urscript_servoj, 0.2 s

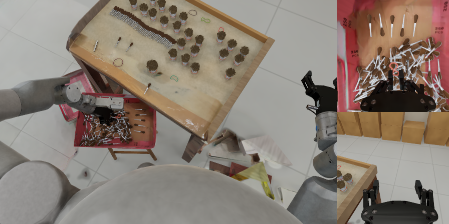R joints 11 11 0 -116 9 53 7, 568 -231 199, 95 15 -27, 16 -99 1, 69. L joints -79 82 132 -94 -37 1 -30, 278 371 -133, 16 -39 -91, -92 -38 0, 11. Camera 114 41 791, 29 13 -95, 42 -91 0
servoj([0.1988, 0.1960, 0.0031, -2.0248, 0.1618, 0.9194, 0.1283]) # right
rq_move(0) # right
servoj([-1.3812, 1.4372, 2.3000, -1.6398, -0.6439, 0.0257, -0.5166]) # left
rq_move(214) # left

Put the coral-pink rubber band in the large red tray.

servoj([-1.3680, 1.4230, 2.3056, -1.6279, -0.6516, 0.0164, -0.5020]) # left
rq_move(233) # left
